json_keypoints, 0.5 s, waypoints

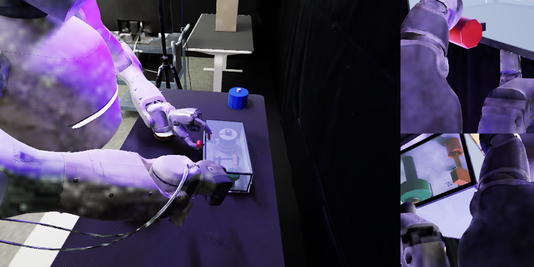R 479 -149 124, -2 28 -96, -93 -36 -9, 78, tips -59 -48 196, -59 -144 202, -27 -77 97, -7 -80 92, 12 -87 82. L 441 74 95, 65 -55 -53, 75 31 59, 44, tips -50 66 191, -48 123 197, -27 81 97, -7 82 90, 12 88 79. Camera 516 -567 653, -10 77 -63, 99 13 0
{"right": {"points": [481.1, -182.5, 239.0, 525.0, -131.9, 127.9, 433.5, -167.0, 119.3], "thumb": [-59.2, -48.3, 196.0], "index": [-58.8, -144.0, 201.5], "middle": [-27.5, -77.4, 97.5], "ring": [-7.3, -79.9, 92.3], "little": [11.9, -86.8, 81.9]}, "left": {"points": [363.2, 140.5, 158.5, 464.4, 83.9, 114.0, 416.9, 64.5, 76.3], "thumb": [-50.4, 65.8, 190.8], "index": [-48.4, 122.5, 196.6], "middle": [-26.6, 80.9, 96.5], "ring": [-7.1, 82.1, 89.6], "little": [12.1, 88.3, 79.1]}}

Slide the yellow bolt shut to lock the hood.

{"right": {"points": [481.4, -182.6, 238.9, 525.9, -131.7, 127.9, 433.2, -167.3, 119.2], "thumb": [-59.2, -48.8, 196.1]}, "left": {"points": [338.6, 133.2, 158.4, 427.7, 67.3, 101.8, 374.2, 60.0, 64.3], "thumb": [-50.1, 66.6, 190.7]}}
